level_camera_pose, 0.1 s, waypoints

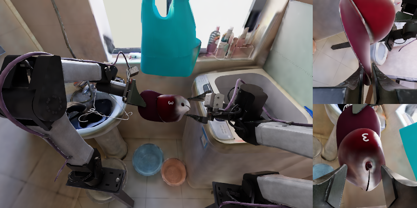R 115 391 349, -94 8 34, 23 -57 79, 60. L -71 410 391, 94 35 -2, 28 -77 -57, 12. Camera 1034, -3 73 69, 100 3 0
R529598337406508534523443579060 L482602348594535498528423443012

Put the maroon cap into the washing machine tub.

R528597339407509535524443579060 L482602348594535497527423442000
